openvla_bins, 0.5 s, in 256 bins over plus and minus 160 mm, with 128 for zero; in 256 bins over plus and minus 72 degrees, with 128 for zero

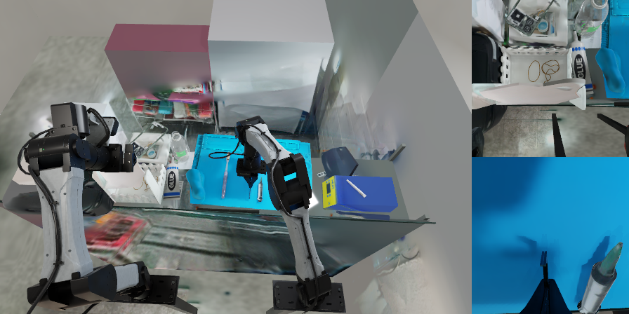R 53 96 1016, -1 78 62, 99 8 -8, 2. L -318 6 739, 2 6 100, 100 1 -2, 97. Camera 938, -1 -53 -85

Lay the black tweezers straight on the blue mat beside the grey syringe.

128 128 128 128 128 128 0 128 128 128 128 128 128 255
